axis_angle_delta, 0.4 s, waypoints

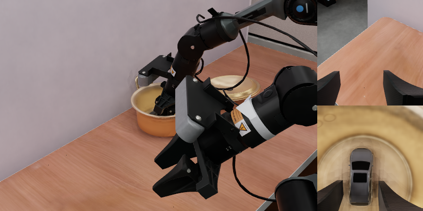R 439 -26 28, 31 7 -95, 23 -97 0, 43. L 155 292 201, 59 52 -62, 66 -75 0, 55. Camera -174 643 615, 59 -61 -53, -73 -68 -2

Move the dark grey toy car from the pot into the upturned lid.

right position: -0.1 0.0 3.2; gripper: 4.4
left position: 0.0 0.0 0.0; gripper: 5.5
